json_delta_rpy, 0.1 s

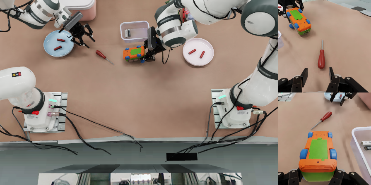R 284 -28 50, 1 71 -70, 100 -1 1, 61. L 356 270 60, -47 -60 -64, -79 61 0, 52. Camera -242 -14 1030, 28 0 -96, -2 -100 -1

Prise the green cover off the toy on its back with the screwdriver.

{"right": {"position": {"x": 0.1, "y": 0.6, "z": 0.1}, "grip": 0.24}, "left": {"position": {"x": -5.6, "y": -5.5, "z": -4.9}, "rotation": {"roll": -0.1, "pitch": 0.1, "yaw": -0.4}, "grip": 0.58}}
